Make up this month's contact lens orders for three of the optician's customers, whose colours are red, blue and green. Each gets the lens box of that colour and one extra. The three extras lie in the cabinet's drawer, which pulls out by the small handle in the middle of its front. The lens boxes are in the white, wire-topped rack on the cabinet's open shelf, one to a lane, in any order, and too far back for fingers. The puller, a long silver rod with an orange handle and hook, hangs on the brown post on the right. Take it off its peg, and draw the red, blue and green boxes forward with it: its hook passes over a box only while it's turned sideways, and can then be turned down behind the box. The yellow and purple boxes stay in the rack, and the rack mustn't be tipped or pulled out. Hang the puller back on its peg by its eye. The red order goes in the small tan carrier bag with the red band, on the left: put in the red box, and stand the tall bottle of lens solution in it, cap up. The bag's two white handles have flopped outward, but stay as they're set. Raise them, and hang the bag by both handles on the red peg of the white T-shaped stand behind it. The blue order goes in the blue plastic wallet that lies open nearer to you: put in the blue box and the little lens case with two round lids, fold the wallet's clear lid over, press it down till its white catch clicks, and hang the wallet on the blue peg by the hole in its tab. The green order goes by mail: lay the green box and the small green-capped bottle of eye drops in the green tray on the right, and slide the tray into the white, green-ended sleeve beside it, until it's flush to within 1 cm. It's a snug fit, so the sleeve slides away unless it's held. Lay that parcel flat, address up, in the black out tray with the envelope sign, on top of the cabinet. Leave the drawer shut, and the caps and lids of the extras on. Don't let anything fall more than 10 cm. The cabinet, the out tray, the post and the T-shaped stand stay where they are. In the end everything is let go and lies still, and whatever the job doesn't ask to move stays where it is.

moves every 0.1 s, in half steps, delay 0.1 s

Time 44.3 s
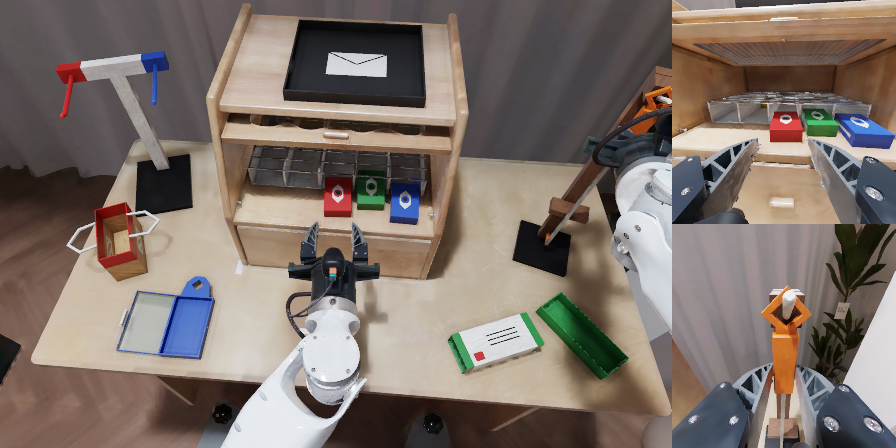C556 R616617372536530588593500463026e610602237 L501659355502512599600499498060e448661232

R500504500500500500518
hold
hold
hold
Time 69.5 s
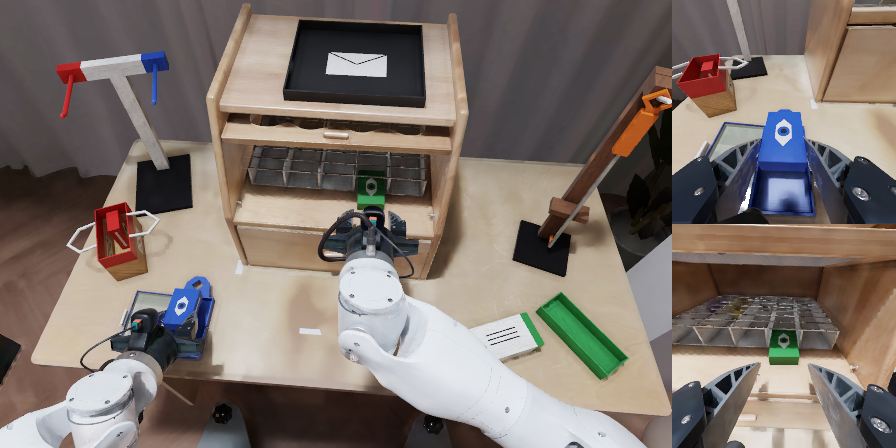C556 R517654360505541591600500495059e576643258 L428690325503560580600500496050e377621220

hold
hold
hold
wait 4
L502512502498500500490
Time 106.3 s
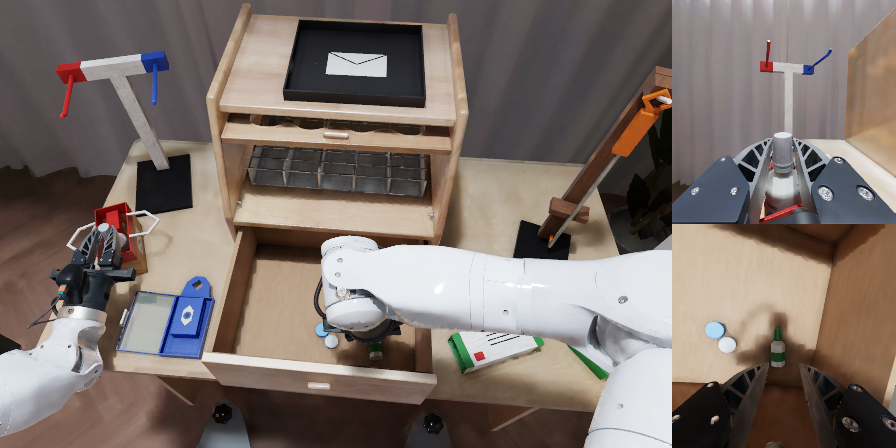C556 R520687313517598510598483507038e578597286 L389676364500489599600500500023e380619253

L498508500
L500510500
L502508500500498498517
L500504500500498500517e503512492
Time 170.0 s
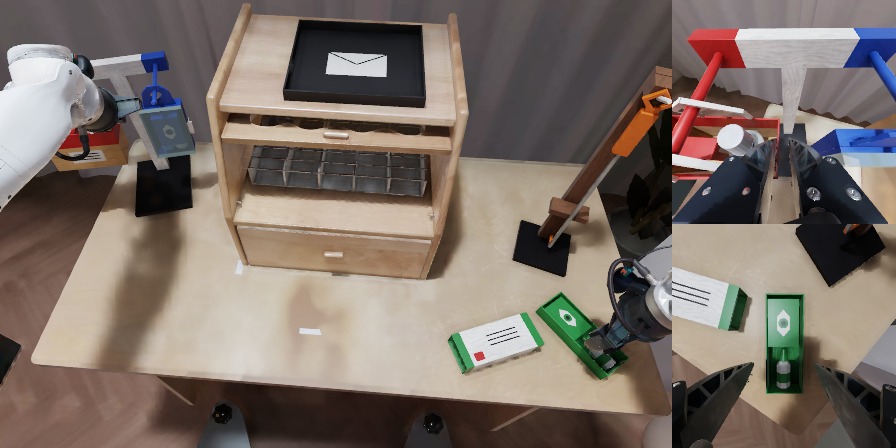C556 R622692317492599512584500554076e610588241 L394646407486578561597499522014e400590290

L498506496
L498506498
L500504498
hold
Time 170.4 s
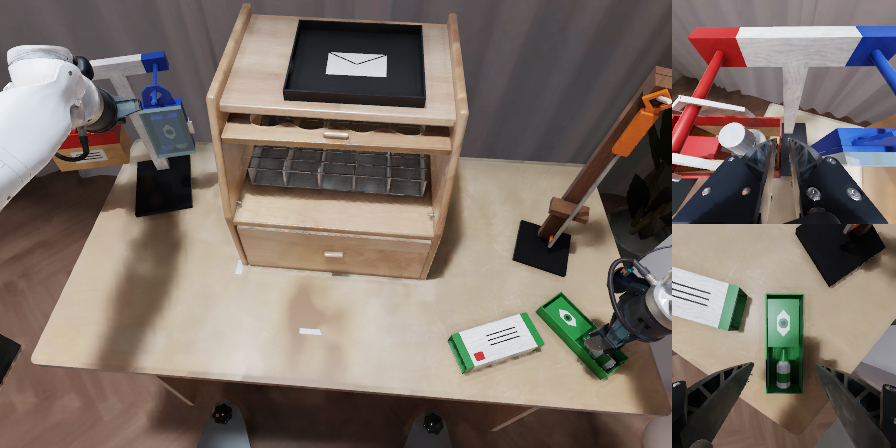C556 R622692317492599512584500554076e610588241 L394647407486578561597500523014e400590290

hold
hold
hold
L502494494
L503488488
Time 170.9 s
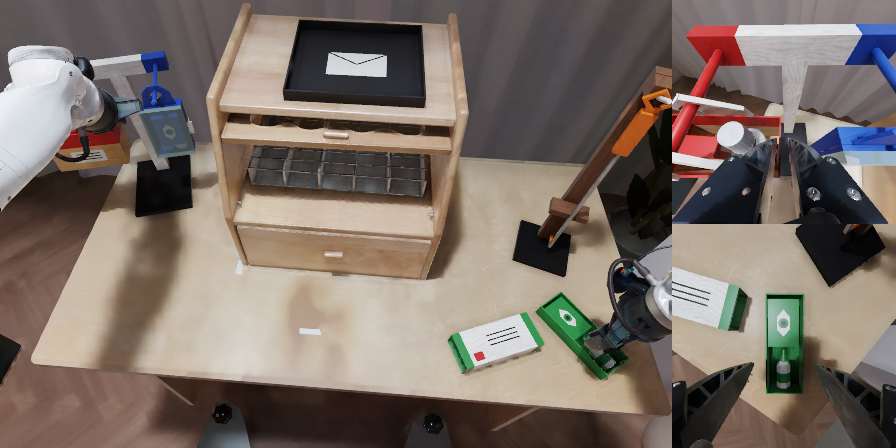C556 R622692317492599512584500554076e610588241 L394647407486578561597500523014e399590289

L512468465
L520452442
L532458438502506500500
L540474439500508500500
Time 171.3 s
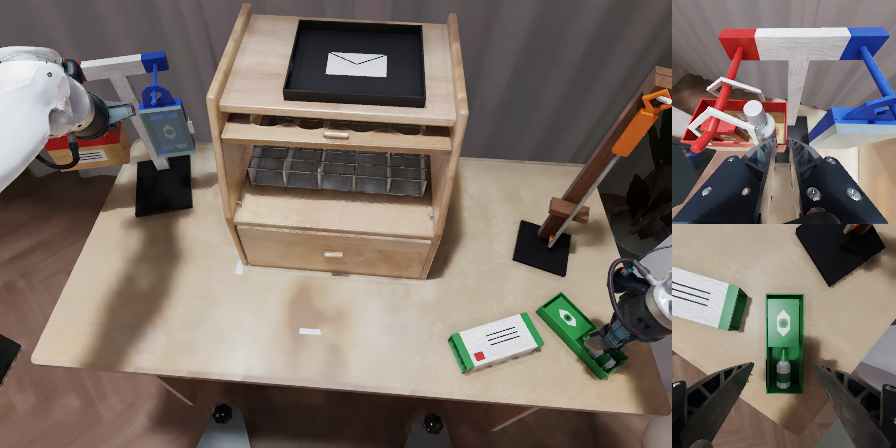C556 R622692317492599512584500554076e610588241 L395642397485579560597500523014e391589282

L532484446500506500500
L543492455498514502540
L555500458496520504540
L557504460496520504540
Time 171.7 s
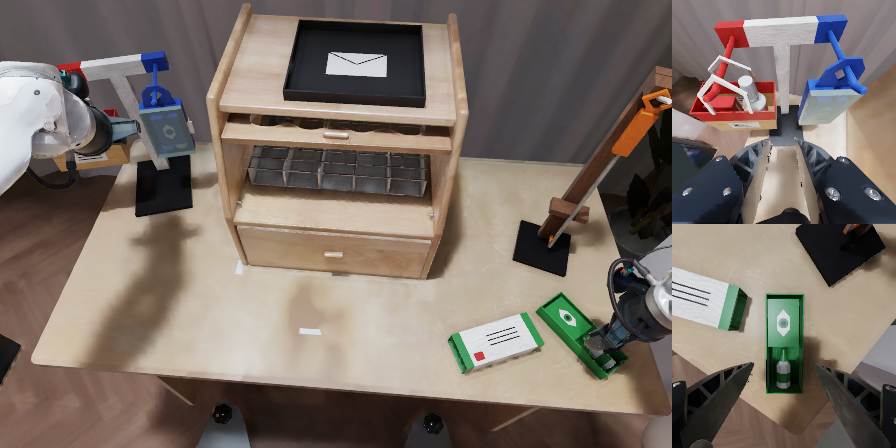C556 R622692317492599512584500554076e610588241 L402640386489580559599502516038e384588274

L555508460494518504535
L557508458494520504522
L555506460494520504509
L553508460494520506500
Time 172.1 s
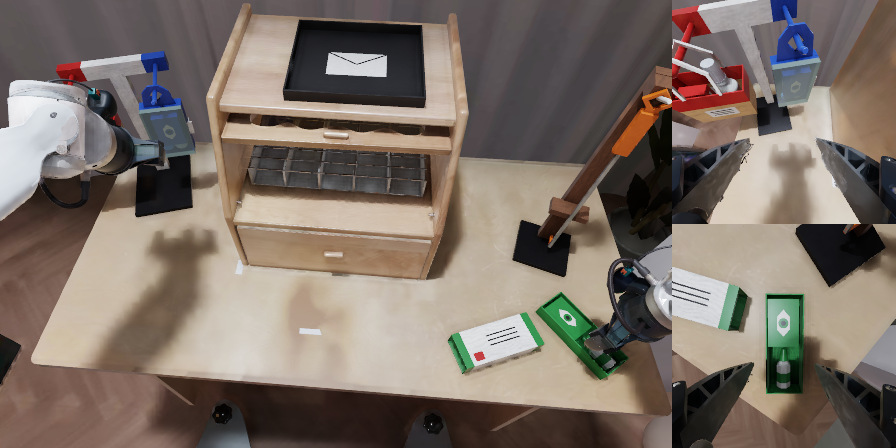C556 R622692317492599512584500554076e610588241 L414643377494582557600506502081e382588271

L555508460496520504500
L555508460496520504500
L553508460494520504500
L555508460494520504500
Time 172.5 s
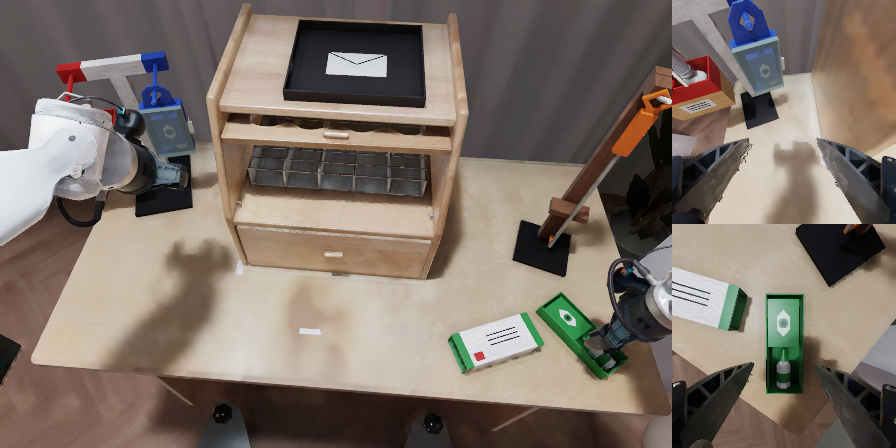C556 R622692317492599512584500554076e610588241 L425645368499584554599509487082e381588270

L556508462496518504500
L558510464498518502500
L562512466498518502500
L562516468498518500500e507488512
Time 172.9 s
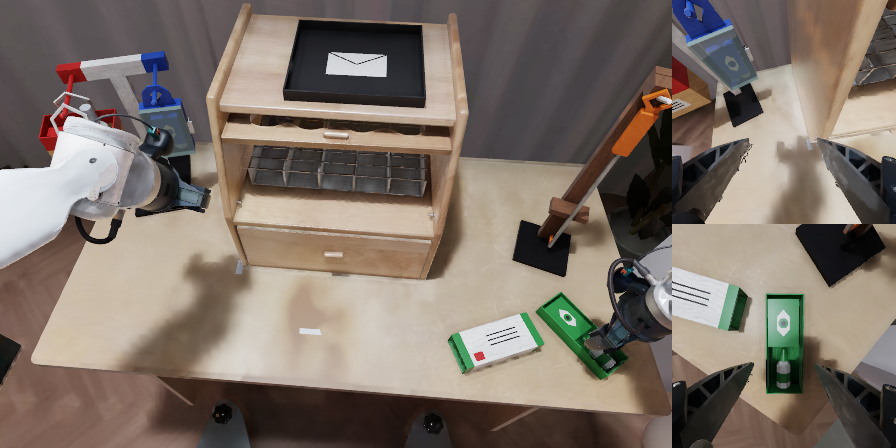C556 R622692317492599512584500554076e610588241 L436647361504586551596511474082e381588270

L562518470498516500500e509488511
L560514474502516500500
L564516473502516498500
L564520473502514498500
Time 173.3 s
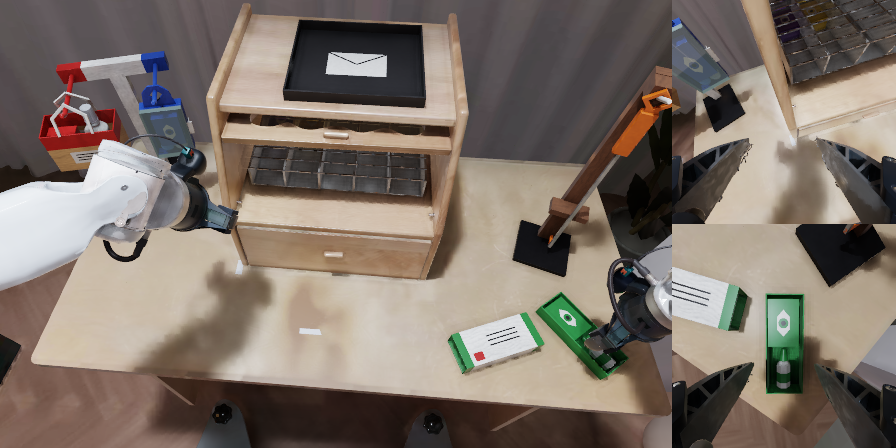C556 R622692317492599512584500554076e610588241 L448651355510586550593511464082e383587272

L567520477504514498500
L565522479504514496500
L567524479504512494500
L567522479504512494500
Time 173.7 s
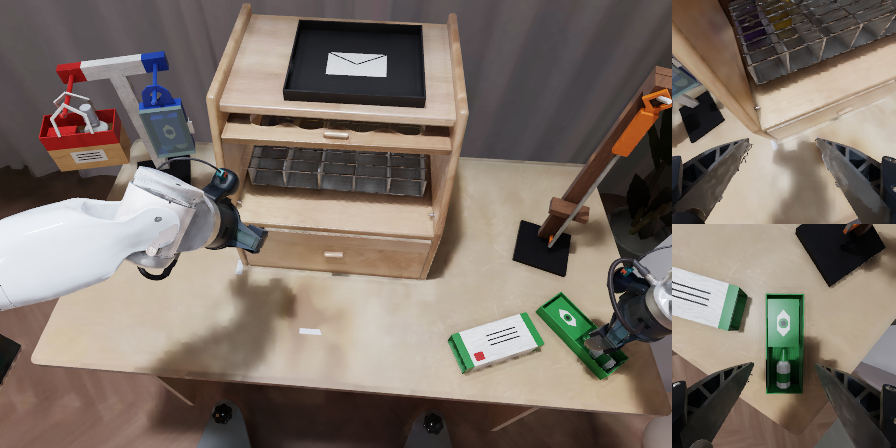C556 R622692317492599512584500554076e610588241 L462655350517584551589509456082e385589276

L567522477504514496500
L565522479504512496500
L567524479504512494500
L565522479506512494500
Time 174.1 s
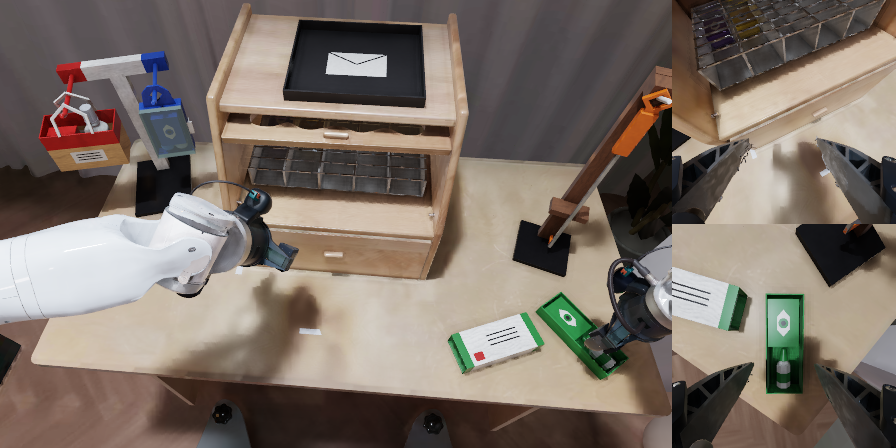C556 R622692317492599512584500554076e610588241 L475660346524582552585507449082e390592280

L567522477504514496500
L567522477504514496500
L565522481504512494500e527534520
L565524479504512494500e527538518
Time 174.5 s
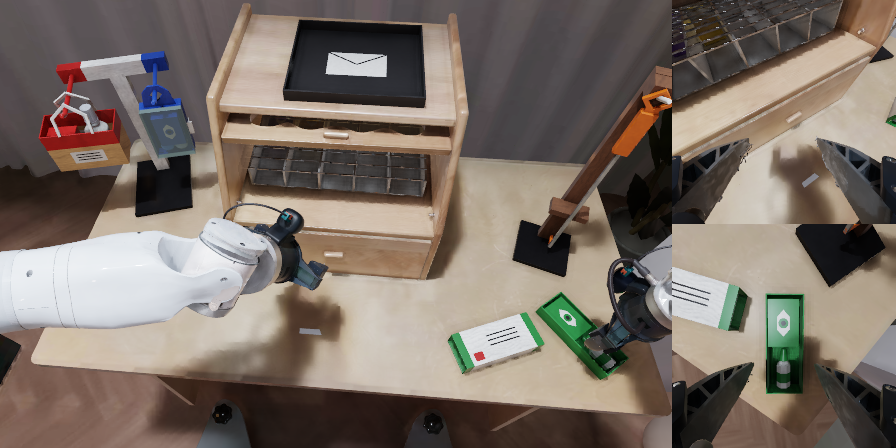C556 R622692317492599512584500554076e610588241 L488665342532579552581506441082e395595285

L567520483504512494500
L565518483504512494500
L563520482504512494500
L565522479504512496500
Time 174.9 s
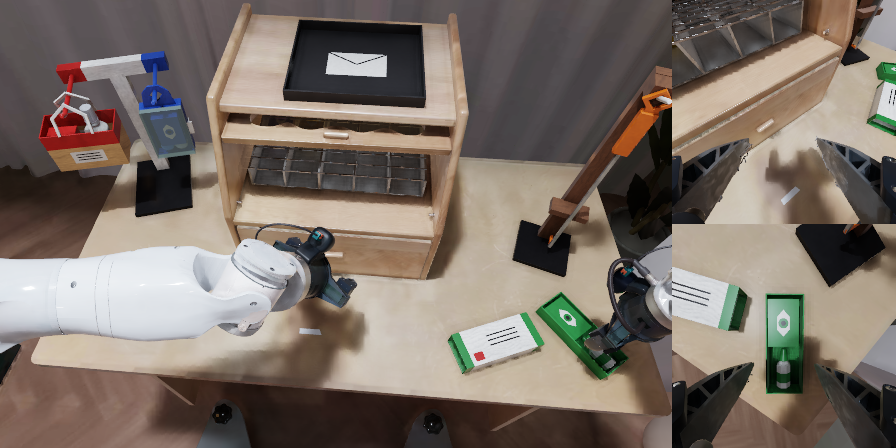C556 R622692317492599512584500554076e610588241 L501669338540576551575505435082e401601289

L565522479504514496500
L565520481502514496500
L563520482502512496500e537534509
L565518481502514494500e537536507
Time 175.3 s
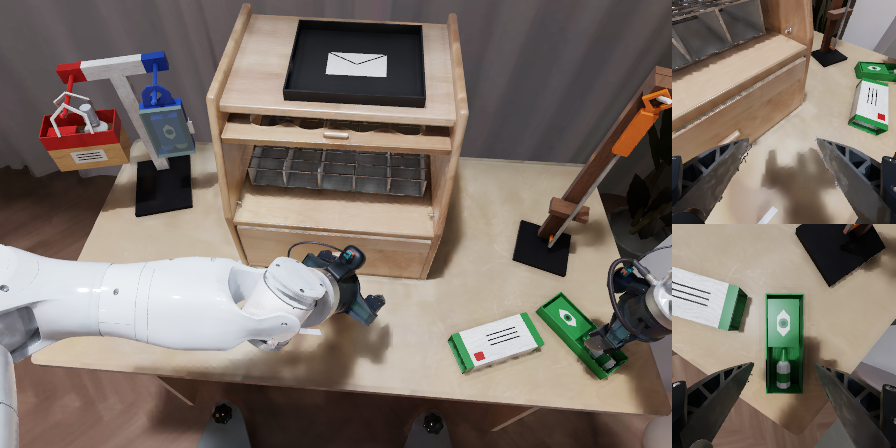C556 R622692317492599512584500554076e610588241 L515674334547574549569504428082e409606293

L565518479500514494500
L565516483502512496500
L565518479502514496500
L565518479502516494500
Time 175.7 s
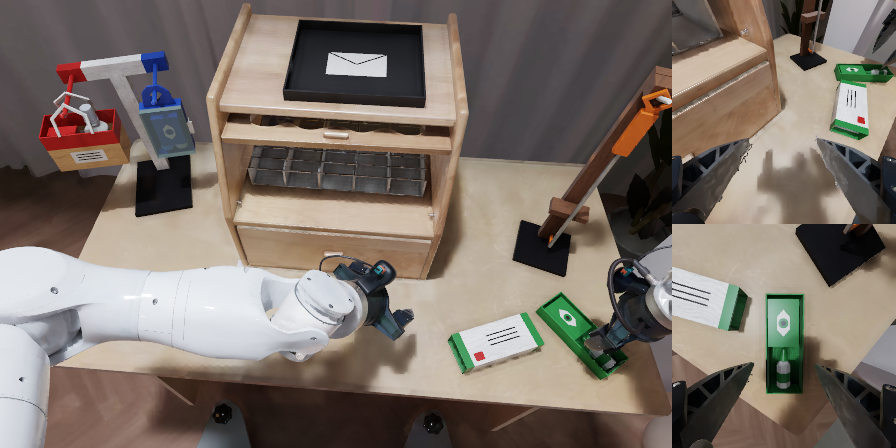C556 R622692317492599512584500554076e610588241 L528678329554572544561502421082e418611295

L563518482502514494500
L563520480500514496500
L565518479500514496500e544528499
L563518484502514496500e544530497
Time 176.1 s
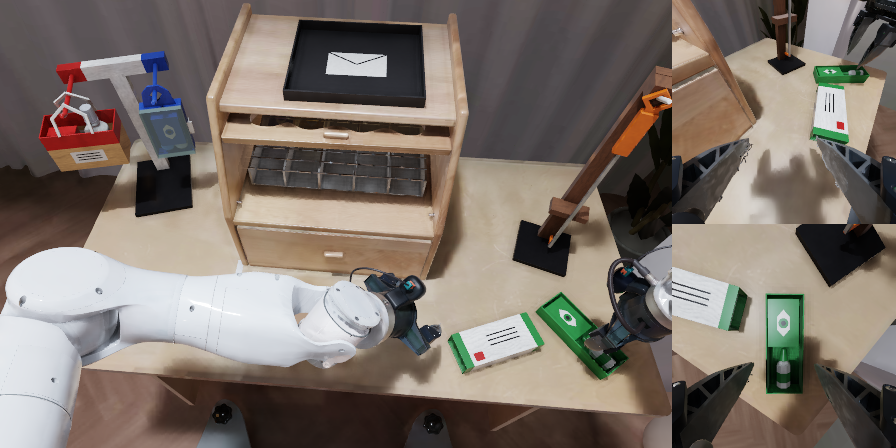C556 R622692317492599512584500554076e610588241 L541682325561569538552501415082e427614296

L565516481502514496500
L565516481502514496500
L565518479500514496500
L561518482500512496500
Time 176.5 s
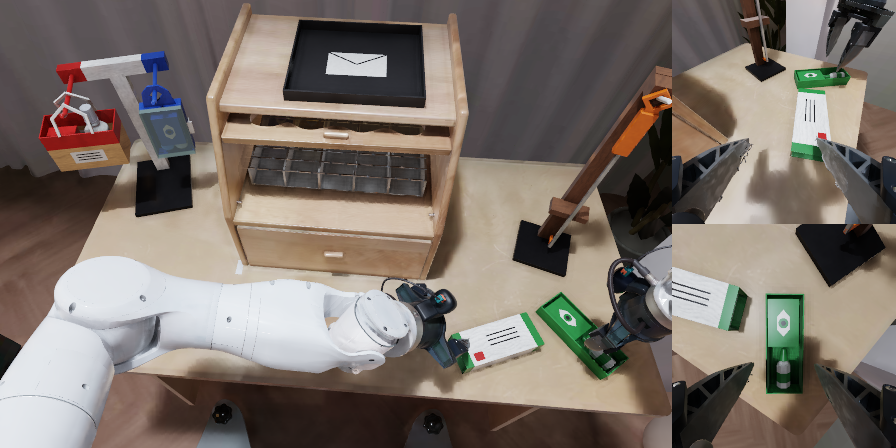C556 R622692317492599512584500554076e610588241 L555685320567567531543500410082e436619296

L555516486502512496500
L537512489502508498500
L530508494502506498500e522514492
L532508492500508498500e521514490
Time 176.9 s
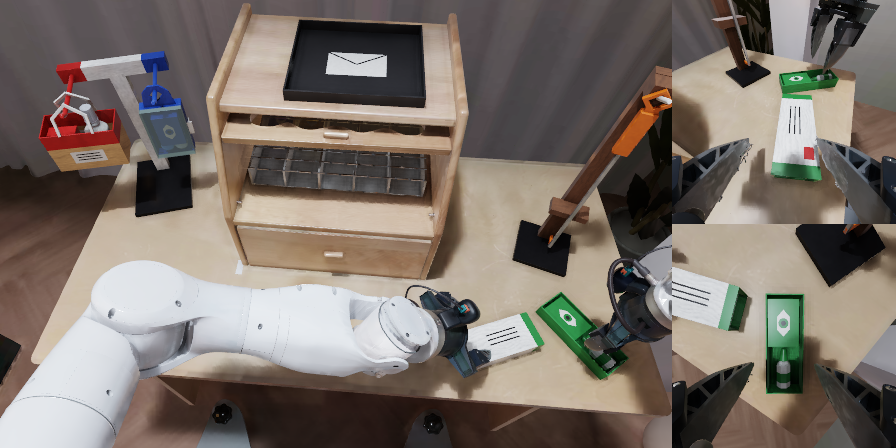C556 R622692317492599512584500554076e610588241 L565688317570566527536500407082e445620295

L528506492500506498500
L524502496
L520502495500504498500
L514502495
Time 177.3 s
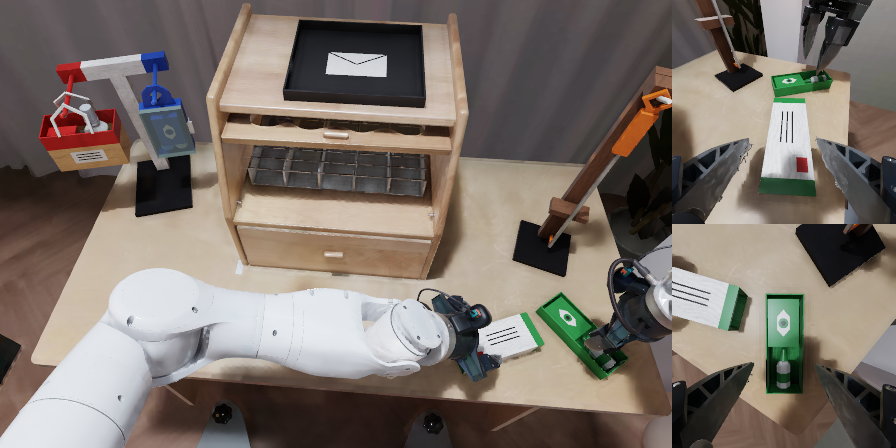C556 R622692317492599512584500554076e610588241 L570690315572565524532499405082e448622294

L512502499
L516502495502504498500
L516502493
L514504497500504500500
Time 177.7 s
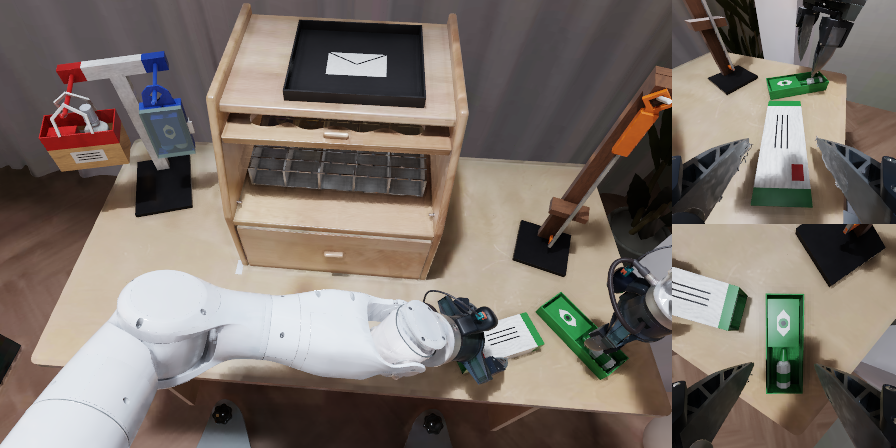C556 R622692317492599512584500554076e610588241 L572690315573564523530499405082e451623294

L510500497
hold
hold
hold
